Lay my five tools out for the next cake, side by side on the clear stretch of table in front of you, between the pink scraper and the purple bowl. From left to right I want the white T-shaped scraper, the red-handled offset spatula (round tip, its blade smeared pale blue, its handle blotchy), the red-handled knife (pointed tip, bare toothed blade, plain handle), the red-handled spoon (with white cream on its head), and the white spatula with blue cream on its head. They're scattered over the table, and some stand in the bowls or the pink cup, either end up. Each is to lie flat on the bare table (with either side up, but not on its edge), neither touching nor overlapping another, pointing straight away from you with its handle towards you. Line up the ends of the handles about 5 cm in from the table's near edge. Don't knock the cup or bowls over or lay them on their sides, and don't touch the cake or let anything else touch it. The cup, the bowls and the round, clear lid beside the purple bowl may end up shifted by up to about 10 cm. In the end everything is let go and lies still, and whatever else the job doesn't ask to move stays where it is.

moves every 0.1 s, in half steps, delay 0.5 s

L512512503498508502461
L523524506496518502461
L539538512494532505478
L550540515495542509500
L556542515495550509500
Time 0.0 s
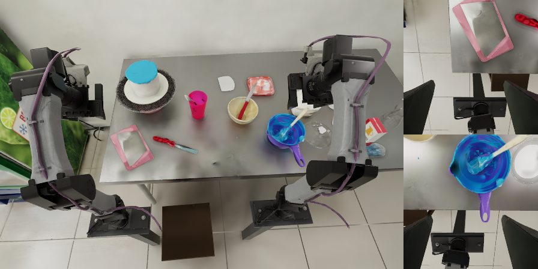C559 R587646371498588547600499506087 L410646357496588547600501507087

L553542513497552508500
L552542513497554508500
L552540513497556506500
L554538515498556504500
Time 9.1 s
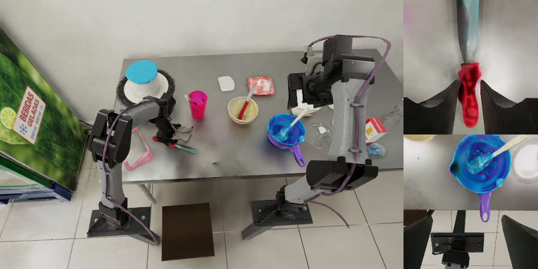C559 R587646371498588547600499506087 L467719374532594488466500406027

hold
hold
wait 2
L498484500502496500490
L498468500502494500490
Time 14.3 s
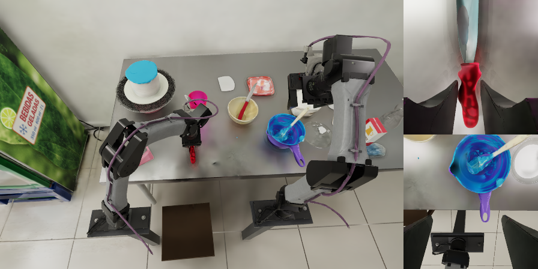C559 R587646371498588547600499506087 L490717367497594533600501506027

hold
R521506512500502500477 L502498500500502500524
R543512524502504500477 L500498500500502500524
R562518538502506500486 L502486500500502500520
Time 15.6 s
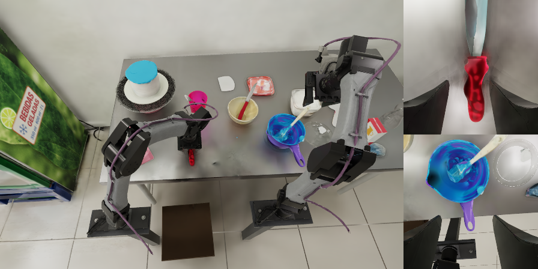C559 R603652379502589545600499498064 L488718365492595529600506507050

R569504552512508499500 L493436511507500493500
R550504539508504501500 L500440516509500491500
R548508538508504501500 L479436508505500493500
R555504545512506499500 L452436499502500496500
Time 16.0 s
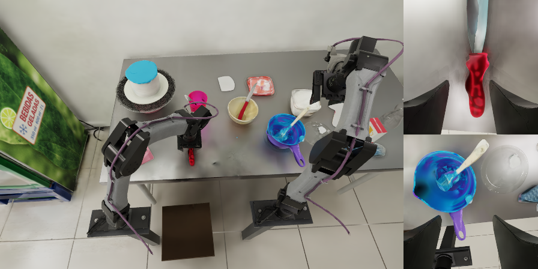C559 R612656384503589546600500493064 L488716365491595528599507507050

R569508552512508499500 L431432493500500496500
R550508537508506499500 L447448493
R550512537508506501500 L446460485496502496500
R556510541510506499500 L437468476492504499500
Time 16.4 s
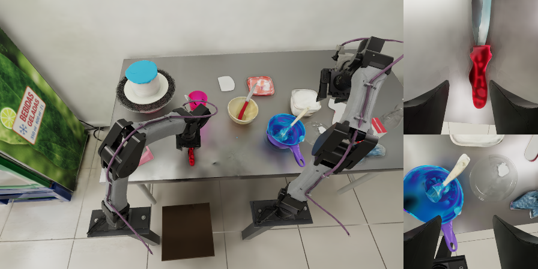C559 R621659389505588547599500488064 L486712363491596528599507507050

R571514549512510499500 L421462472490502499500
R552512535508508499500 L446464483496504496500
R550516535508508499500 L448464483497504494500
R556514541510508499500 L439466476493504495500
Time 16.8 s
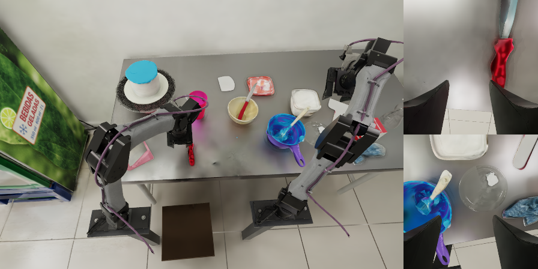C559 R630663395508587548599500483064 L478705363491595529599507509050

R571520547512512499500 L421462470489504495500
R553518533508510501500 L446468481495504494500
R549522533508510501500 L450468481495506492500
R554520541510512499500 L443470473493506493500
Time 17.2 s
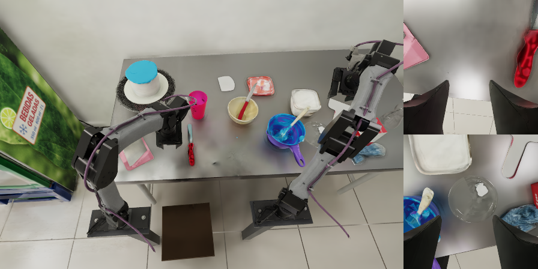C559 R640668401511586549598500479064 L466701358489596524599509509050

R569524546512514499500 L425466469491504493500
R553522531508512501500 L450470479495506494500
R553530529506512501500 L452470479497506492500
R556528535510512499500 L443472473495506492500
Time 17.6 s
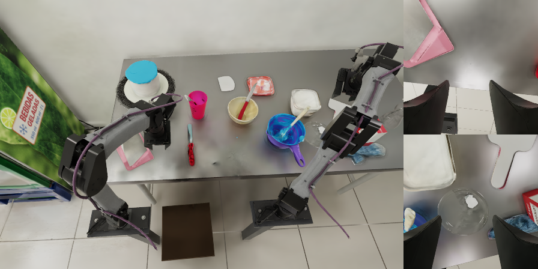C559 R648673405513586549597500475064 L457697356489597521599509510050

R564536540510514497500 L424466467493504493500
R549530525506512499500 L450472477497506492500
R548538523506512499500 L452474479499508492500
R553540527508514497500 L443472473497508490500
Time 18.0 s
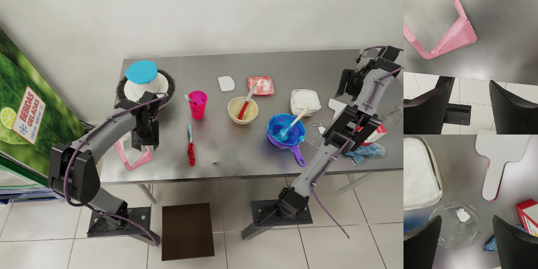C559 R656679410516585550595500470064 L447694353490598518599509510050

R561548530508516497500 L428468467495508490500
R546538518504514500500 L453474476499508492500
R540538514504512500500 L456472480501510492500
R540532516508512497500 L448468477501510490500
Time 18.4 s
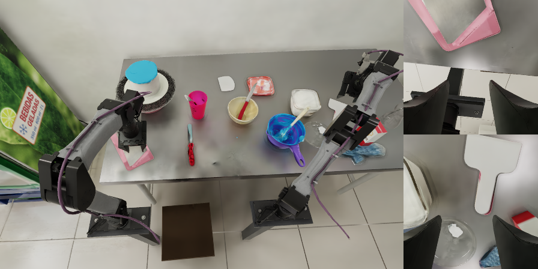C559 R664687415519583552594501466064 L435689348491598515599508511050

R542534518508512495500 L431462475501508490500
R529536505502510500500 L455466488507510491500
R520548498496510504500 L457462494509512493500
R516548498498508502500 L455458494511510493500
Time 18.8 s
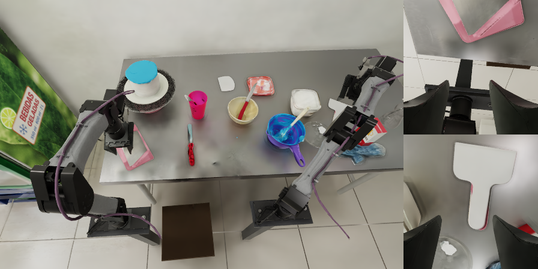C559 R670695419521582552592501461064 L424687344492599511599507512050

R516544498498508502500 L449454495511508493500
R511540493496508504500 L458458498513508493500
R512526495498508502500 L468462501514510495500
R512534495498508502500 L484470506512508495500
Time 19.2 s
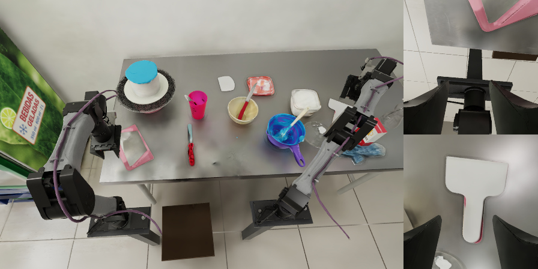C559 R673697421524580555591501460064 L416685340494600507599505511050

R509542493498508502500 L495472509512508495500
R507542491498508502500 L501476510512506495500
R507532489498508502500 L501476510510504497500
R507516493500508500500 L501476510510502497500
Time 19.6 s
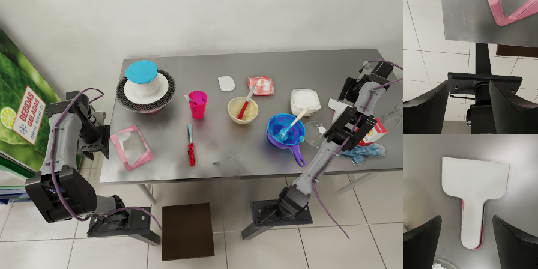C559 R674700422524580555591501459064 L408682337496600508599503512050

R510506495502508500500 L501478510510502497500
R510506495502508500500 L501482508510502497500
R508500495504508500500 L502490504506502497500
R508496495502508498500 L502492502
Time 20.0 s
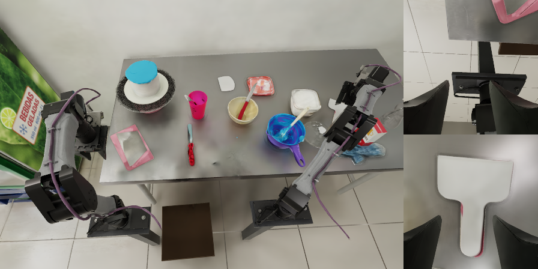C559 R674708421524581553591501458064 L407681337496600508600503509050

R508488495502506498500
R510478497504506498500
R508478499504504498500
R510478499504504498500
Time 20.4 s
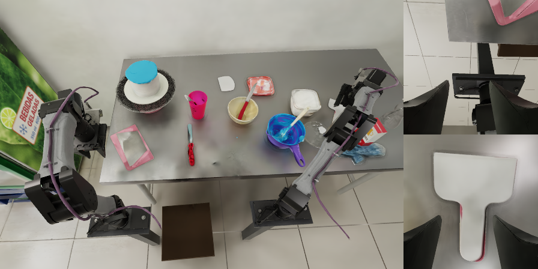C559 R674712421524581553590501456064 L407679338498599512600501508050

R508478499504504498500
R508480499504504498500
R506480499
R504480502
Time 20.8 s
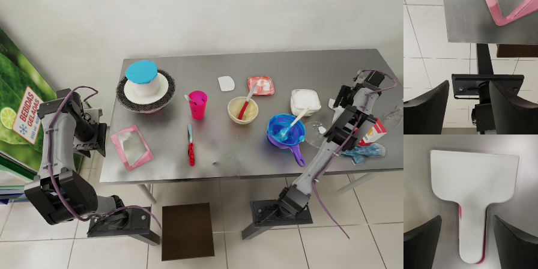C559 R674712421524582552590501456064 L407679338498599513600501508050

R502482502
R502486502
R500494502
hold
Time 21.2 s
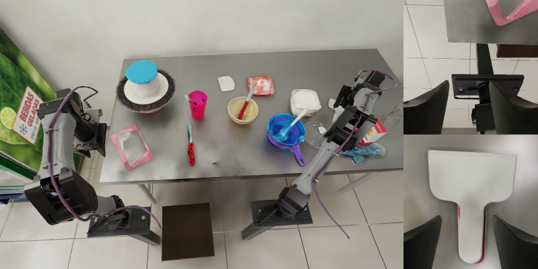C559 R675712420525582552589502454064 L407679338498599513600501508050

hold
hold
R500508498
R500514496
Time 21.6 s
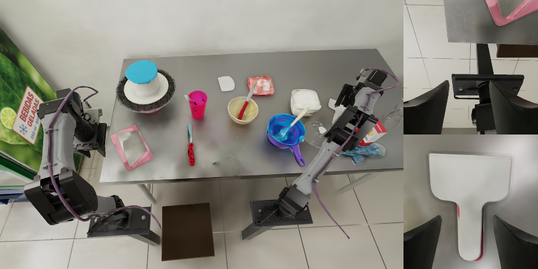C559 R675709420526581553589501454064 L407679338498599513600501508050

R497522494
R497524490
R497522490498502500500
R497520492
R497518492
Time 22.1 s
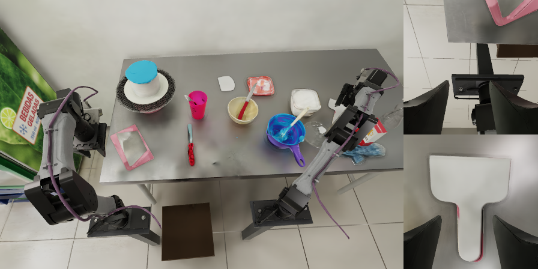C559 R675710421527580554589501454064 L407679338498599513600501508050

R497516492
R497518492
R497520494
R499518494
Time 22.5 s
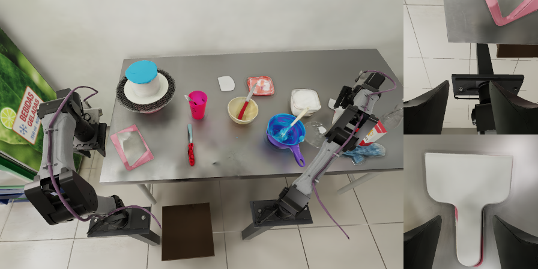C559 R675713420528580553588501453064 L407679338498599513600501508050

R497518494
R497522494
R497522494
R497524494
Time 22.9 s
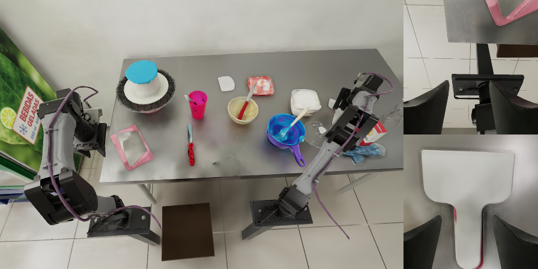C559 R675716420528580553588501453064 L407679338498599513600501508050

R497526494
R495528492
R495528494
R497526494
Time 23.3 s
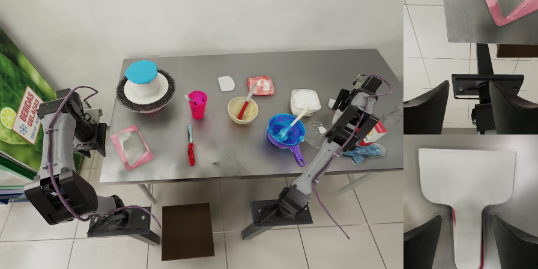C559 R675717420528580554588501453064 L407679338498599513600501508050

R497530494
R495532492494502505500
R495536492494502505500
R495540492494500505500
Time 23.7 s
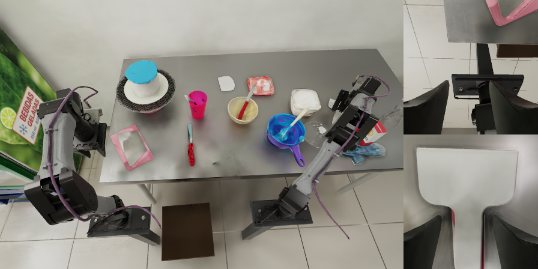C559 R675718420528579554588500453064 L407679338498599513600501508050

R495538492494500505500
R493540491494500505500
R493540491494500505500
R493538491492500505500
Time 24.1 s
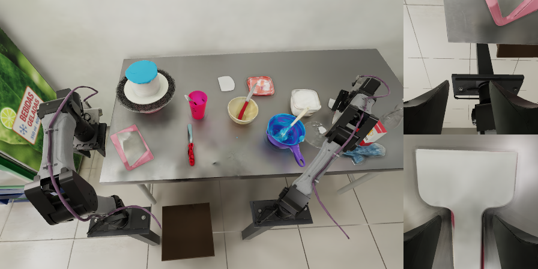C559 R676718420529579554588500453064 L407678338498599513600501508050

R491536489493500507500
R493536491493500507500
R493536491492500505500
R493534491492500505500
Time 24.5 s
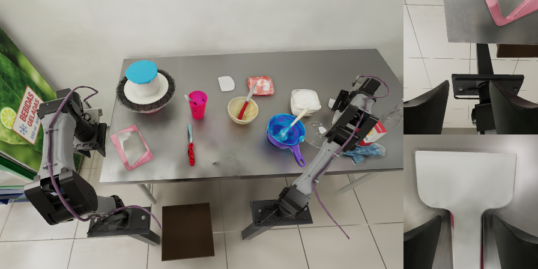C559 R676719420529578555588500453064 L407678338498599513600501508050

R493534491494500505500
R493532491494500505500
R493532491494500505500
R500500500500500500500
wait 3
R500500500500500500460
R500500500500500500460
R500500500500500500460
R500500500500500500460
R500500500500500500460
R500500500500500500460
